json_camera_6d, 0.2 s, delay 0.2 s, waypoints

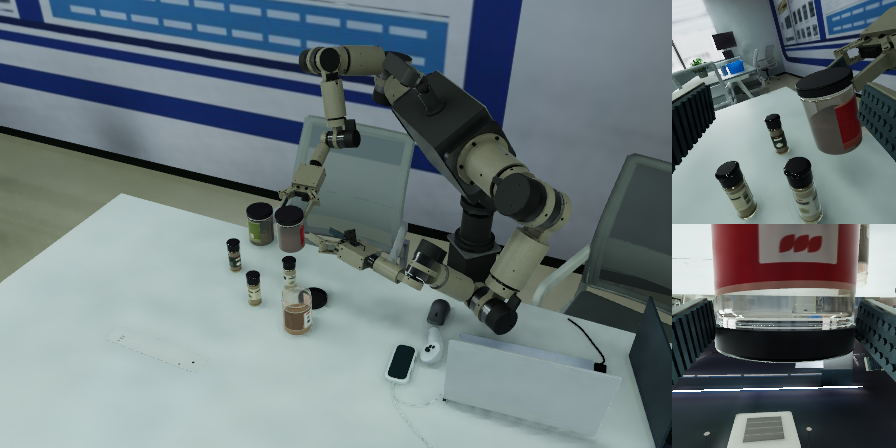R -131 -30 1964, -33 78 -53, 94 20 -29, 72. L -44 23 1792, -75 -39 54, 64 -19 74, 76. Camera 1276, 0 -83 -56
{"right": {"position": [-0.131, -0.030, 1.964], "rotation": [0.127, 0.591, 0.797, 0.936, 0.195, -0.294], "gripper": 0.072}, "left": {"position": [-0.044, 0.023, 1.792], "rotation": [0.188, -0.900, -0.393, 0.640, -0.191, 0.744], "gripper": 0.076}}

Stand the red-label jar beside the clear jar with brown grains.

{"right": {"position": [-0.130, -0.034, 1.956], "rotation": [0.126, 0.592, 0.796, 0.936, 0.195, -0.293], "gripper": 0.032}, "left": {"position": [-0.045, 0.024, 1.799], "rotation": [0.172, -0.899, -0.404, 0.631, -0.214, 0.746], "gripper": 0.076}}
